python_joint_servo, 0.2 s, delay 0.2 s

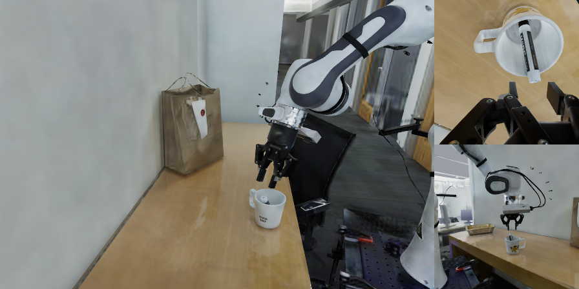R joints 9 -15 -15 -154 28 147 -87, 438 3 150, 19 29 -94, -85 53 0, 43. Camera 326 703 529, 33 -87 -36, -93 -36 2
arm.servo_j([0.163, -0.255, -0.263, -2.695, 0.486, 2.571, -1.527])
arm.gripper.move(0.043)

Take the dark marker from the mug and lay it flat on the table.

arm.servo_j([0.167, -0.245, -0.265, -2.693, 0.489, 2.578, -1.532])
